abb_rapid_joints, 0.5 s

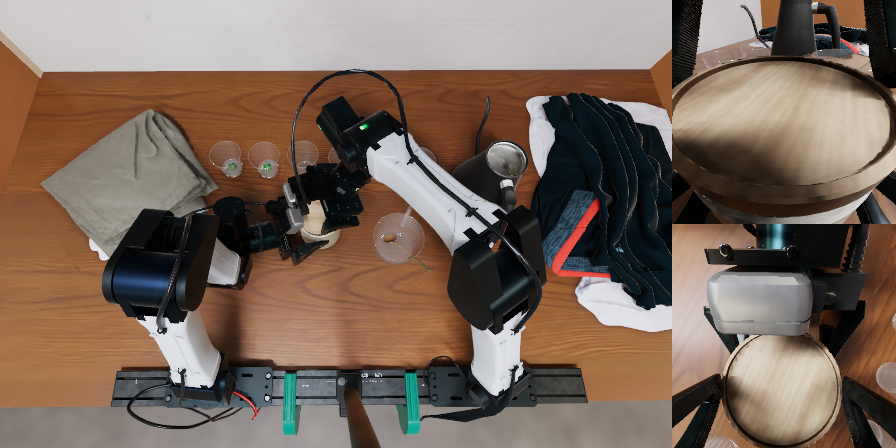R joints 33 122 105 -66 -29 -74, 323 60 117, -18 45 -87, 95 32 -2, 86. L joints -5 117 27 63 63 24, 319 70 53, 32 -92 -21, -94 -33 1, 88. Camera 60 32 786, 33 -1 -94, 0 -100 0
T_ROB_R: MoveAbsJ [33.3,122.4,104.9,-65.7,-28.6,-73.6], vmax, fine, tool0;
T_ROB_R: g_MoveTo 85.6;
T_ROB_L: MoveAbsJ [-5.3,117.5,27.1,63.4,62.9,23.5], vmax, fine, tool0;
T_ROB_L: g_MoveTo 88.4;

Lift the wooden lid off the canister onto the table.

T_ROB_R: MoveAbsJ [32.8,122.1,106.4,-67.5,-29.1,-74.1], vmax, fine, tool0;
T_ROB_R: g_MoveTo 74.3;
T_ROB_L: g_MoveTo 80.2;
